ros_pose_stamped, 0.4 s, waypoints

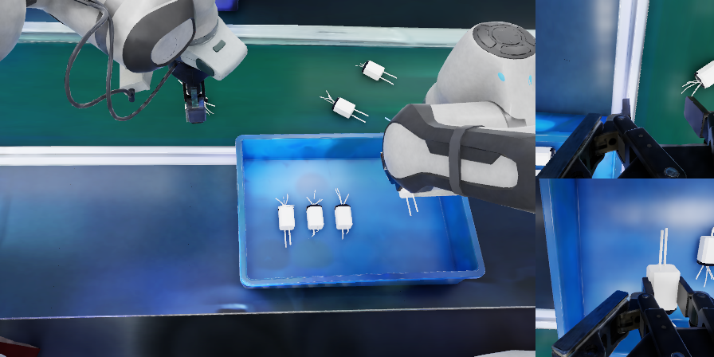R 356 -285 130, -2 0 -100, -5 100 0, 27. L 507 80 140, 2 2 -100, 99 11 2, 56. Camera 0 7 857, 45 -6 -89, -3 -100 5
right_pose: {position: {x: 0.3559, y: -0.2852, z: 0.1296}, orientation: {x: 0.025, y: -1.000, z: 0.001, w: 0.010}}
right_gripper: {position: 0.0269}
left_pose: {position: {x: 0.5071, y: 0.0804, z: 0.1396}, orientation: {x: 0.666, y: 0.746, z: 0.014, w: 0.001}}
left_gripper: {position: 0.0557}

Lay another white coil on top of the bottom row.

right_pose: {position: {x: 0.3387, y: -0.2475, z: 0.0578}, orientation: {x: 0.012, y: -1.000, z: 0.000, w: 0.002}}
right_gripper: {position: 0.0004}
left_pose: {position: {x: 0.6021, y: 0.0973, z: 0.1304}, orientation: {x: 0.912, y: 0.411, z: 0.000, w: -0.002}}
left_gripper: {position: 0.0553}
